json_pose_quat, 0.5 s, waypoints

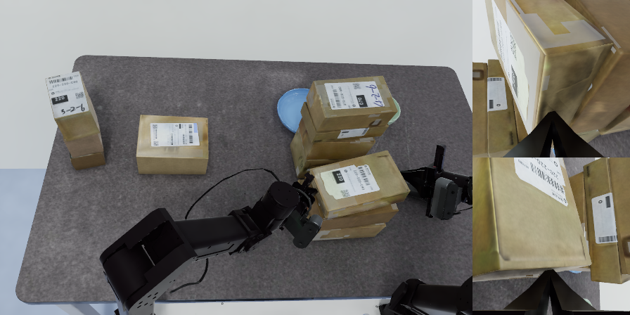R 284 -321 202, 61 58 -54, 64 5 77, 0. L 261 -109 163, 51 -80 -32, -24 23 -94, 0. Camera -116 189 911, 53 -14 -84, -8 -99 11
{"right": {"position": [0.284, -0.321, 0.202], "rotation": [0.091, 0.505, 0.718, 0.471], "gripper": 0.000}, "left": {"position": [0.261, -0.109, 0.163], "rotation": [0.140, -0.261, 0.771, -0.564], "gripper": 0.000}}

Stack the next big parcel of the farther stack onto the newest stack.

{"right": {"position": [0.273, -0.319, 0.168], "rotation": [0.042, 0.519, 0.706, 0.479]}, "left": {"position": [0.273, -0.118, 0.159], "rotation": [0.162, -0.268, 0.738, -0.598]}}
